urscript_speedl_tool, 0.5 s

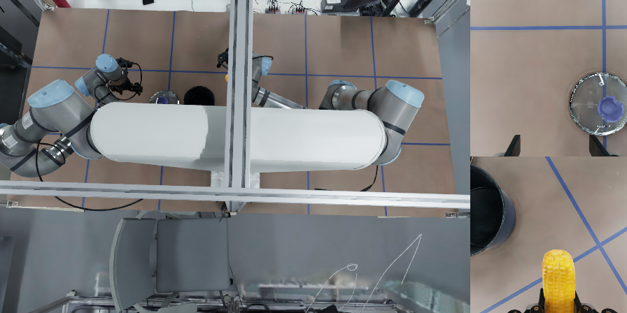R 19 1473 721, 0 100 0, 53 0 85, 34. L -521 1447 643, 0 100 0, 100 0 -3, 87. Camera 1616, 1 98 21, 100 -1 0

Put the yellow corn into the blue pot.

speedl(in_tool([0.149, -0.200, 0.014, -0.01, -0.01, 0.00]), a=5) # right
rq_move(255) # right
speedl(in_tool([0.000, 0.000, 0.000, 0.00, 0.00, 0.00]), a=5) # left
rq_move(1) # left
